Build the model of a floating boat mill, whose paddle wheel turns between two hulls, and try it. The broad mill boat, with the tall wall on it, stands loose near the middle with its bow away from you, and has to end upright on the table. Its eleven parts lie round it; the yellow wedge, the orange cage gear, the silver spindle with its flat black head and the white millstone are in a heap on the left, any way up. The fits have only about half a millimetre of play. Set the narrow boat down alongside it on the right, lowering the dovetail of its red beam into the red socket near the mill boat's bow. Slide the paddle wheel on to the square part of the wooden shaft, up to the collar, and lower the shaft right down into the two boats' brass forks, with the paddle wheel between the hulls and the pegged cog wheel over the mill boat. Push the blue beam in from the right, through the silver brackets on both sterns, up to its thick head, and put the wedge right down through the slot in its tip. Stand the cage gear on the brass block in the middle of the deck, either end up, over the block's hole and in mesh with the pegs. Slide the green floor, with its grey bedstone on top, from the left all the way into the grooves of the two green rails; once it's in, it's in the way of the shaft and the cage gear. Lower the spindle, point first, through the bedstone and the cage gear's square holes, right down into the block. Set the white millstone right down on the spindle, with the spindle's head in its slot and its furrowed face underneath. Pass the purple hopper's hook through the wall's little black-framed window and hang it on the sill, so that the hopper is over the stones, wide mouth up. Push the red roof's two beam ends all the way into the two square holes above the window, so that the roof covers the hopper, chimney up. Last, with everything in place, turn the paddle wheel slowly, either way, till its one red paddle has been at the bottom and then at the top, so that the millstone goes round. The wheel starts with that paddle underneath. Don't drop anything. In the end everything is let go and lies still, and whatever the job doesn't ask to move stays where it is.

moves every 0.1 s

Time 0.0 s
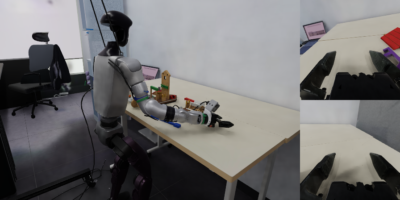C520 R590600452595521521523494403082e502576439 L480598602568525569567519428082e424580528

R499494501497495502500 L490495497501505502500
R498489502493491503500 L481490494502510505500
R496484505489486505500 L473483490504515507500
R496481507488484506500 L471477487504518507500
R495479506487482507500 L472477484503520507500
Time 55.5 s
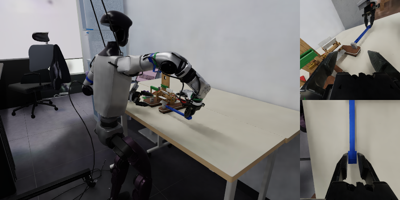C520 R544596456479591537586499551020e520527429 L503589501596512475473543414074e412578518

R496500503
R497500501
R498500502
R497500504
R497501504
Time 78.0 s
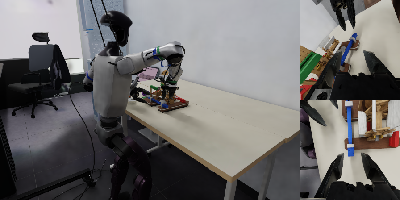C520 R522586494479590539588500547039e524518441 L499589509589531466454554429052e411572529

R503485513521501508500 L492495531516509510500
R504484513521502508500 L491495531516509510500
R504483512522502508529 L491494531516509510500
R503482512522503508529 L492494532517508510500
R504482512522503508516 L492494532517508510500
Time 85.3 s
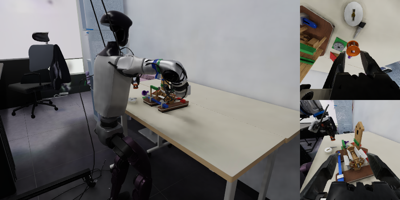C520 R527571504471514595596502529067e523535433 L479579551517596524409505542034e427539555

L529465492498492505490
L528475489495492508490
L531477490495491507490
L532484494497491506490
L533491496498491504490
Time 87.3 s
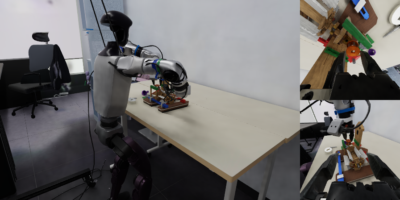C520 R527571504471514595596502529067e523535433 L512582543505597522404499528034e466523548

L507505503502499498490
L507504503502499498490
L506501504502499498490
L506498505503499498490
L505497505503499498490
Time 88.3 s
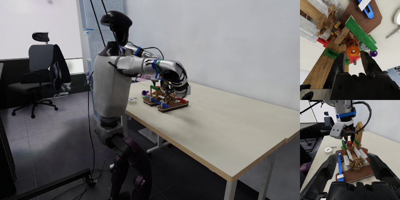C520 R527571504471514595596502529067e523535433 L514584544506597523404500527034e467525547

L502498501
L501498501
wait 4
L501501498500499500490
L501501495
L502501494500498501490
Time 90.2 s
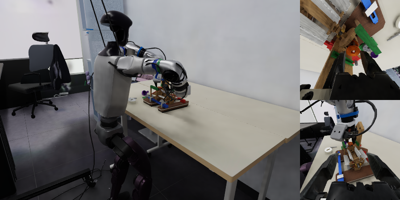C520 R527571504471514595596502529067e523535433 L516584541505597524403499524034e471524544

L499501499
hold
hold
hold
L500501500500500500515
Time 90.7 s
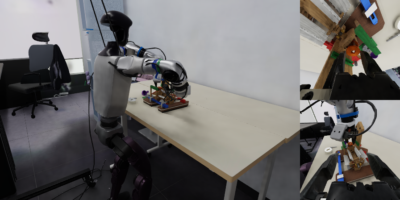C520 R527571504471514595596502529067e523535433 L516584540505597523403499524035e471524544

L500501500500500500515
L500501500500500500511
hold
hold
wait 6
L499485496
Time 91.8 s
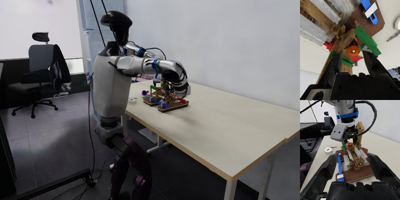C520 R527571504471514595596502529067e523535433 L516584540505597524403499524047e470523545

L498470492
L487464498501504498500
L478466507503507496500
L470482516504510495500
L470495519506513495500
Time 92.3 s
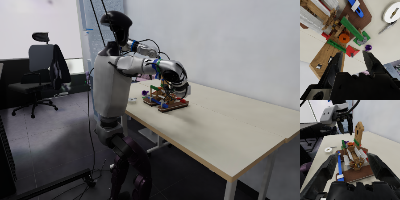C520 R527571504471514595596502529067e523535433 L508572545511596526404503528047e459516549

L470502523507514495500
L472506523507517495500
L473508523507518496500
L477509518507517497500
L479515516506519499500
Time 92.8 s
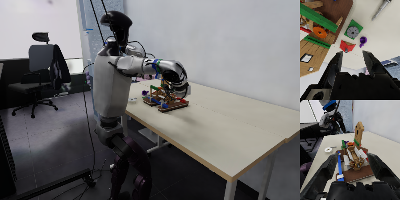C520 R527571504471514595596502529067e523535433 L496574556525592531412508547047e441517554

L480519517506522500500
L485526514505524503516
L491530509505525504516
L499531502503522506509
L504528498501518506500
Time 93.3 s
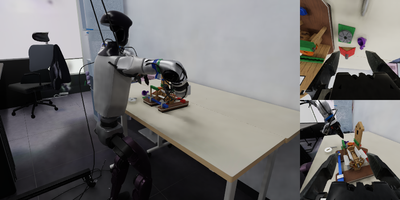C520 R527571504471514595596502529067e523535433 L491586560531592526431503573062e436521555

L506524496500514505500
L503515499500509503500
L503512498500506503500
L504510497500505503500
L504511496499504503500
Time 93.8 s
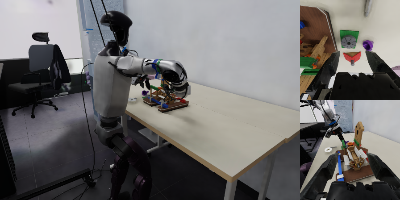C520 R527571504471514595596502529067e523535433 L494592559530593521441500581062e443523556

L503509498499504503500
L503508497499503503500
L502508497500503503500
L502508497500503502500
L502507498500503502500
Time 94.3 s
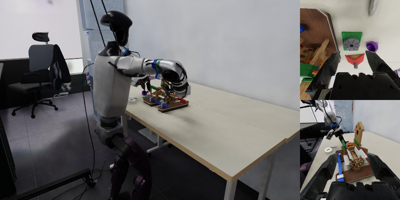C520 R527571504471514595596502529067e523535433 L496595557528594519445500583062e446524556

L501505499
L499503500
L498502500
L498501500
L498501500
L498501499
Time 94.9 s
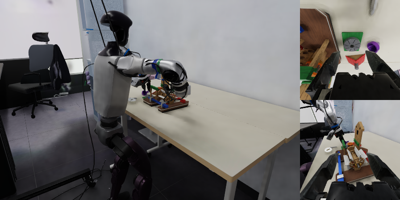C520 R527571504471514595596502529067e523535433 L496596557527594519446499584062e448525556

hold
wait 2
L503513502
L507523504
L508519506
L508514508
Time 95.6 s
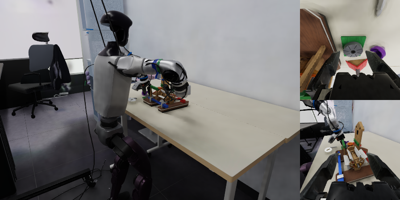C520 R527571504471514595596502529067e523535433 L497602557526595518446499584062e451528556

L507514507
L506512505
L504504504
L503500503
L502499501500499499479
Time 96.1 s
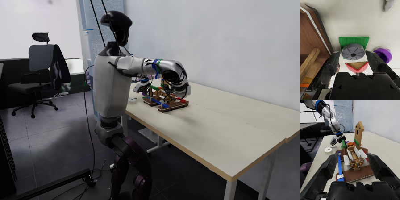C520 R527571504471514595596502529067e523535433 L499606559527595519446499584060e453530555

L501499502500499499479
L501499501500500499483
L501499501500500499483
L501500501500500500483
L500495501
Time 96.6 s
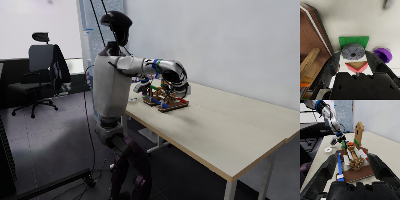C520 R527571504471514595596502529067e523535433 L499606559527594518446499584059e453530555

L500490500
L499482499500499500486
L499477497499499500488
L500483496499500500488
L501492495498501500488
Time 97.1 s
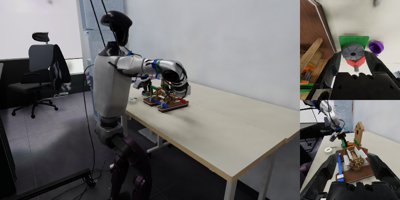C520 R527571504471514595596502529067e523535433 L499599560527594520445499584054e451526555

L501498496
L502498497
L502497498
L502497499
L502498499
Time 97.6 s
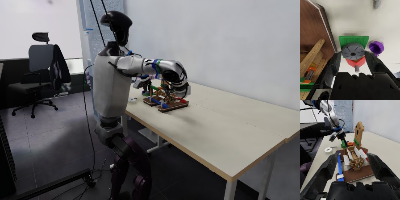C520 R527571504471514595596502529067e523535433 L498599559527594519446499584054e451526555

hold
hold
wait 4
L501484500
L503468499
L506456499
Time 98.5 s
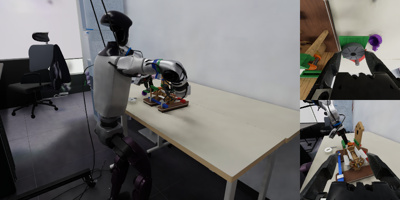C520 R527571504471514595596502529067e523535433 L501591559529594519446500584054e450523555

L507455497500501502490
L506470496
L504488494
L503499493
L505498494
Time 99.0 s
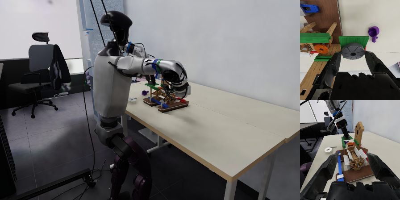C520 R527571504471514595596502529067e523535433 L503581557527594519447498585054e451518553

L506498494
L506497495
L504498497
L502499499
hold
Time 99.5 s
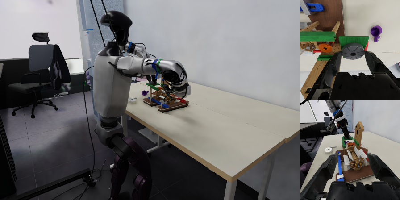C520 R527571504471514595596502529067e523535433 L505581555527594519447499585054e452517552

hold
hold
L502500499
L503500497
L503500497
L502500497
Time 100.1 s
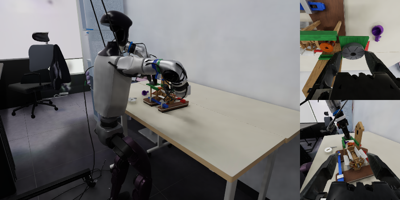C520 R527571504471514595596502529067e523535433 L505581554527594519446499584054e453517552

L501500498
hold
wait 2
L501500498
L501500497
L502500497
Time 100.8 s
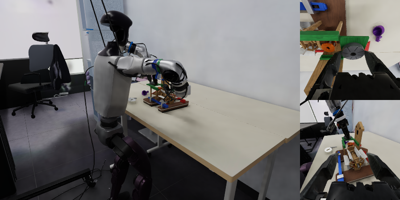C520 R527571504471514595596502529067e523535433 L506581554527594519446498584054e454517552

L502500497
L503500496
L503500496
L504500495
L504500494
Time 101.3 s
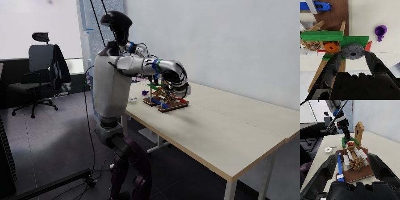C520 R527571504471514595596502529067e523535433 L507581552527594519446498584054e455517551

L504500493
L505500493
L506500491
L505500493
L502500496
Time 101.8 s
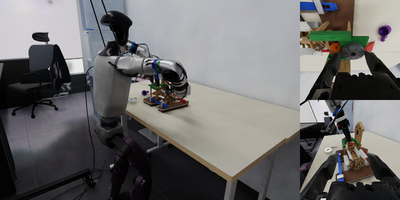C520 R527571504471514595596502529067e523535433 L509581549527594519447498584054e457517551

hold
hold
hold
hold
L500500500500500500514
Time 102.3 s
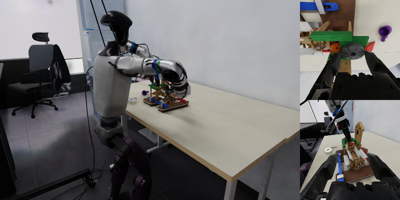C520 R527571504471514595596502529067e523535433 L509581548527594519446498584055e457517551

L500499500500500499507
hold
hold
hold
hold
L503500497
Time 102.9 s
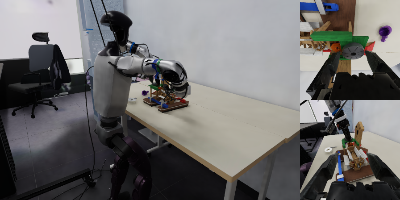C520 R527571504471514595596502529067e523535433 L509581548528594519446499584061e457517551

L506500492
L508500489
L508500487
L507500487
L507500487
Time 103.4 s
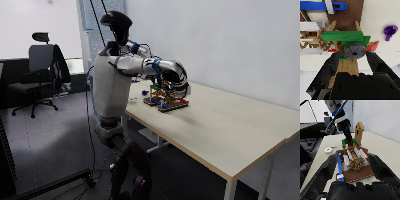C520 R527571504471514595596502529067e523535433 L512581544528594520447498585061e461517549

L508500487
L507500487
L505500492
L505499494
L505499494
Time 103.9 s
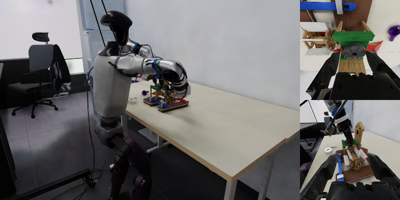C520 R527571504471514595596502529067e523535433 L515581540528594520447498585061e463518547

L503500495
L503500496
L503500495
L502500496
L502500497
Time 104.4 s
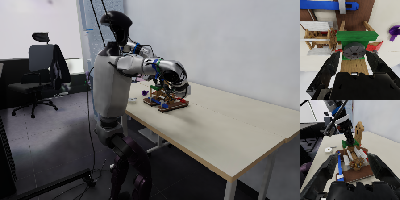C520 R527571504471514595596502529067e523535433 L516581539527594521446497584061e465518547

L500500499
L498500502498501500500
L498500502
L498500502
hold
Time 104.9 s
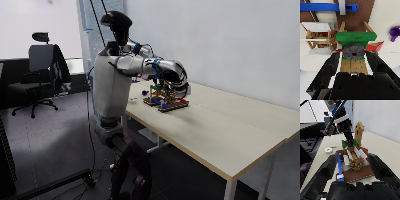C520 R527571504471514595596502529067e523535433 L515581539527594519447499585061e464518547

L500500502
hold
hold
hold
hold
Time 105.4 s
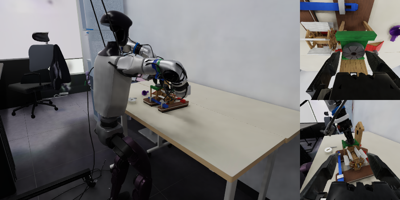C520 R527571504471514595596502529067e523535433 L515581539528594519447499585061e464518547

L499501501500500500512
L499501500500500500512
L499501500500500500508
hold
hold
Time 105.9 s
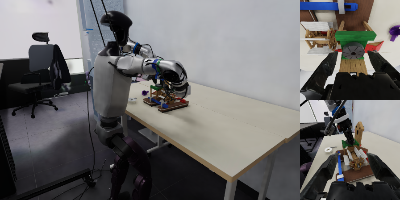C520 R527571504471514595596502529067e523535433 L515581539528594519447499585072e463517547

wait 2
L498486499
L495472497
L484465497497499505500
L474468497494498509500
L465484502492497513500
